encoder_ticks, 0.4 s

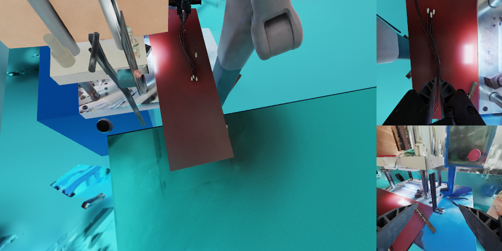R joints -152 -68 157 -122 49 15 57, 249 -400 215, 88 37 -29, 38 -92 -3, 82. L joints 116 114 -147 -99 53 -50 29, 211 -122 170, 0 16 -99, 100 -5 -1, 4. Camera 367 582 863, -12 -31 -94, -98 19 6
320,1279,3835,665,2603,2218,2698,82,3369,3351,376,917,2646,1475,2377,4

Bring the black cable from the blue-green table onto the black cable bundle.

320,1279,3835,665,2603,2218,2698,82,3428,3375,391,910,2635,1477,2312,0
